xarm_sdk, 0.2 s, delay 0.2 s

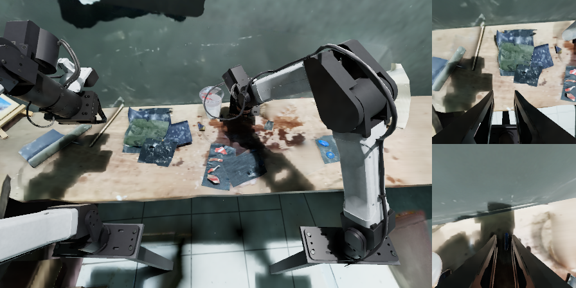R 466 -86 14, 63 -8 -78, -12 -99 0, 26. L 251 319 191, 40 -1 -91, -1 -100 1, 34. Camera -90 -9 559, 58 4 -81, 2 -100 -3
right.set_servo_cartesian([465.7, -86.2, 13.8, 179.8, -39.2, -6.7])
right.set_gripper_position(226)
left.set_servo_cartesian([251.3, 319.2, 191.1, 179.5, -23.8, -0.1])
left.set_gripper_position(296)

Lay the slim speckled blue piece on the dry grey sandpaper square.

right.set_servo_cartesian([465.1, -87.8, 13.8, 179.2, -39.0, -6.4])
right.set_gripper_position(11)
left.set_servo_cartesian([251.4, 319.3, 191.2, 179.5, -23.8, -0.2])
left.set_gripper_position(301)
